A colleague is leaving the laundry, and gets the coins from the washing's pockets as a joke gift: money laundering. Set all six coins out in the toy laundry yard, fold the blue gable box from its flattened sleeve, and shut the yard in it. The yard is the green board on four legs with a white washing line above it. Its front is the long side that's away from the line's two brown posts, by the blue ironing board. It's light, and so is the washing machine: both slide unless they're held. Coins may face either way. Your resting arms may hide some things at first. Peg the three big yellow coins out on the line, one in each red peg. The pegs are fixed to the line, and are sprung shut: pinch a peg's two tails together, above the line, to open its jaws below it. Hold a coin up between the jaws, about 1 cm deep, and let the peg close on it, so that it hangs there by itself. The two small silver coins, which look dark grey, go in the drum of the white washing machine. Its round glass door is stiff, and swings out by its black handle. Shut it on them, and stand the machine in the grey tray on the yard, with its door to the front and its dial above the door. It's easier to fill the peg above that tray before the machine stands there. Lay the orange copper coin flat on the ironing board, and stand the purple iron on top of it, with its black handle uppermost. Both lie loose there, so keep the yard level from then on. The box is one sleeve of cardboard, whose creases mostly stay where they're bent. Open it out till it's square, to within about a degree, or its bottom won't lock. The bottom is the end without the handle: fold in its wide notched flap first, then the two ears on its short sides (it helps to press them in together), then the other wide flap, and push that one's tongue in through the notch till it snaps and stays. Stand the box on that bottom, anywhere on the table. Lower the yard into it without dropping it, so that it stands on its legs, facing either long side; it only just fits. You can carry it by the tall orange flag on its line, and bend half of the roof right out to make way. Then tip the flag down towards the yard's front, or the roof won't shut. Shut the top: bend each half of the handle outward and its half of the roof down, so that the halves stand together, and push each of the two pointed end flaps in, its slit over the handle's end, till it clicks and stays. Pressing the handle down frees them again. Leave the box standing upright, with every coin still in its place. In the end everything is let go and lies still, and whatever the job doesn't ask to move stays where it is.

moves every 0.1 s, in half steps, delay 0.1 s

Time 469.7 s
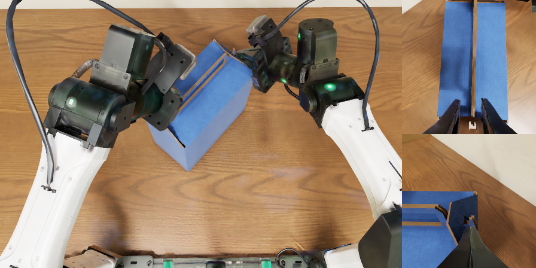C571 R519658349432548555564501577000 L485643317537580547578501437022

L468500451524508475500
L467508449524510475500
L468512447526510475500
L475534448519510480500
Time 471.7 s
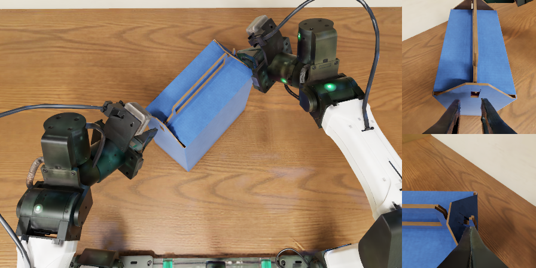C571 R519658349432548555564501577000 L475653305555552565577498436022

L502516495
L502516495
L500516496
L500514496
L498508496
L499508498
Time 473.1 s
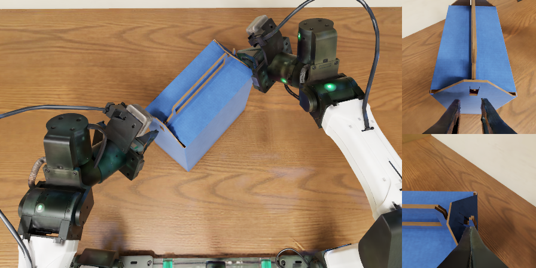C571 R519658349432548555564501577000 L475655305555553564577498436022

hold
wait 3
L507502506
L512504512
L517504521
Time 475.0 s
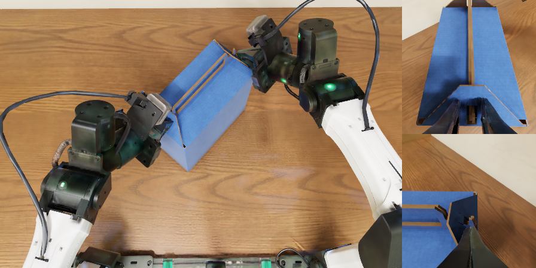C571 R519658349432548555564501577000 L482658312555554563575500434022

L502496508
L502496508
L502496508
L502496508
L502496508
L502496508
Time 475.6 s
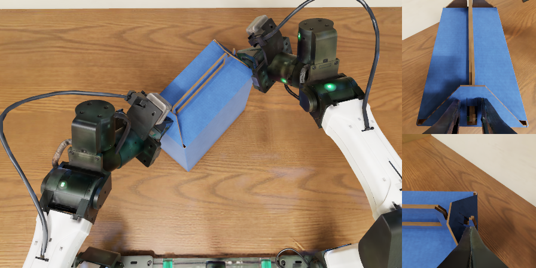C571 R519658349432548555564501577000 L482658312555554563576500435022

L501496506
L500498504
L502496504
L502496504
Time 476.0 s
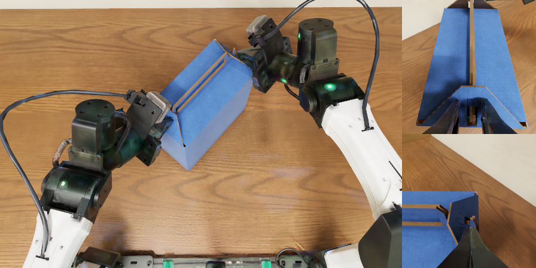C571 R519658349432548555564501577000 L482658312555554564576499435022

L502496504
L502496504
L502496504
L502496504
L501494502
L501494502
L501494502
L501494502
L501494502
L501494502
L501494502
L498494501
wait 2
R516490506 L489490490
R532480511 L478482477
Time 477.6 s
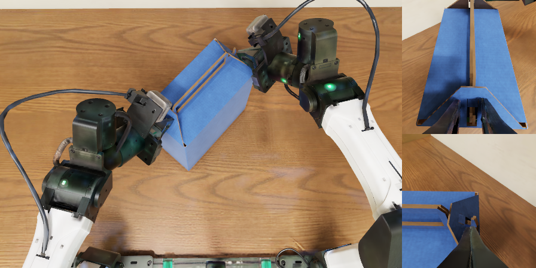C571 R519658349432548555564501577000 L482658312555554564576498435022

R550466498 L465468463503498501500
R559452485503494501500 L453448458508498498500
R545454479504490503500 L464444466513502498500
R543434469511488504500 L463444464513504498500
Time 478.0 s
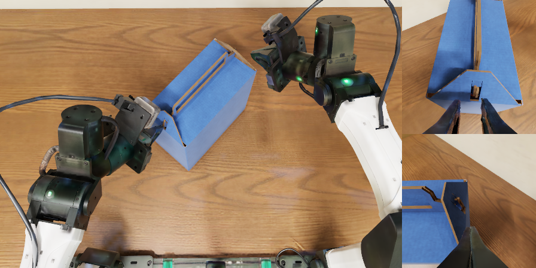C571 R528657348434552554565504576000 L476656308552557564579496439022

R541432461511486504500 L462450463509504500500
R543436460511486504500 L461448463511504499500
R525446473512488503500 L479454475513506498500
R516454477511488504500 L486462476511508499500
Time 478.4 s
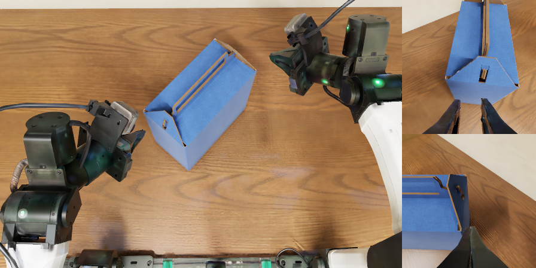C571 R536651343431551552562504578000 L468650303550557566581496442022

R516460477508490503500 L486468476509508500500
R521460479508492503500 L484468476509506500500
R519458480508492503500 L487468477511506499500
R514460482508492503500 L492470479511506499500
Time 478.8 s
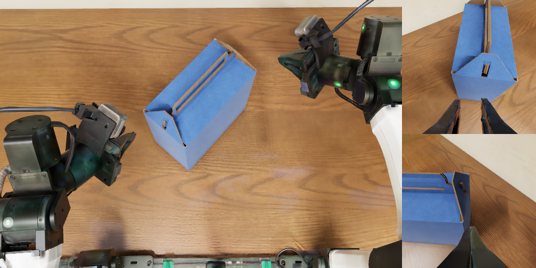C571 R539649340430551550560504580000 L465648301549556566582496442022

R510462484508494503500 L493472481509506500500
R510466484508494503500 L495474480509506500500
R510466484508494503500 L493474481509506500500
R511466486507494501500 L494476483509506500500
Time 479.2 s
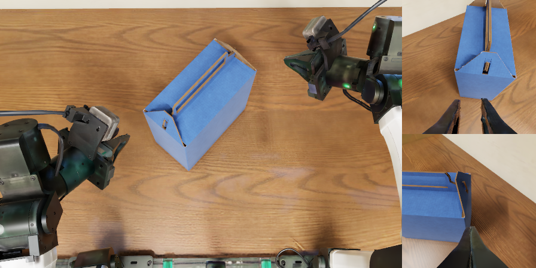C571 R541647338429550549558503581000 L463645299549556567582496443022

R508470489507496501500 L498478486509506500500
R504472494508496503500 L503482488509506500500
R502476495506498504500 L506484488508506498500
R499478494 L506486488506506499500
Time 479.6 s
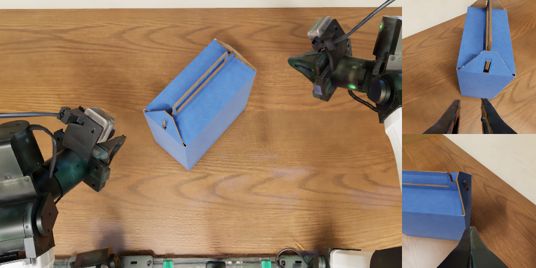C571 R542645337428550549557502582000 L462644298549556567582497443022

R499478494 L504486489506506499500
R500480496 L504486489507506501500
R500482496 L504486489509504500500
R500482496 L504486489508504498500
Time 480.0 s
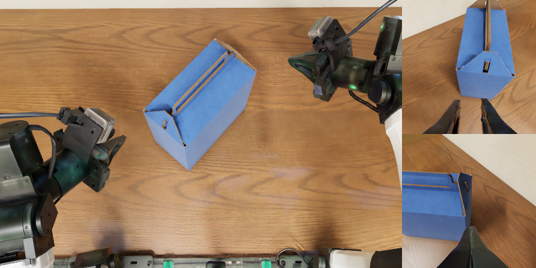C571 R542645337428549549557502582000 L462644298549555567582497442022

R500482496 L504488489506504499500
R500482496 L504490489506504499500
R500482496 L504488489506504499500
R501484497 L504490489506504499500
R499488498 L505490491506504499500
R500492500 L504490489506504499500
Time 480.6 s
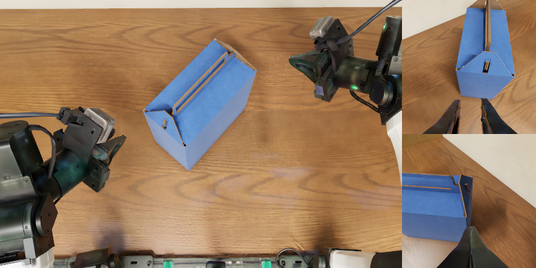C571 R542644337427548549557502582000 L462644298549555567582497442022

R501494502 L504490489506504499500
R501494502 L505490491506504499500
R501494502 L505490491506504499500
R501494502 L503490492506504499500
R501494502 L503490492506504499500
R501496502 L505490491506504499500
L504490489506504499500
